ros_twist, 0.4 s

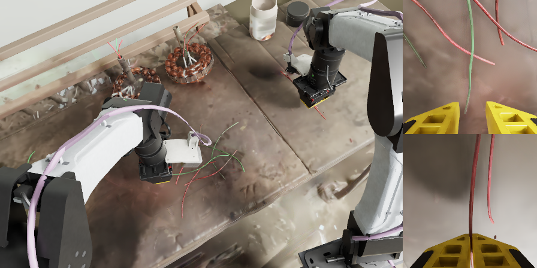R 351 -325 39, -4 1 -100, 19 -98 -2, 1. L 302 80 45, -1 2 -100, -99 14 1, 22. Camera 1 3 714, 47 -5 -88, -30 -95 -10

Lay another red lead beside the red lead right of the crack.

right_twist: {linear: {x: -0.002, y: 0.001, z: -0.048}, angular: {x: 0.00, y: 0.00, z: 0.00}}
right_gripper: {position: 0.000}
left_twist: {linear: {x: -0.002, y: 0.001, z: -0.068}, angular: {x: -0.01, y: 0.01, z: 0.01}}
left_gripper: {position: 0.024}
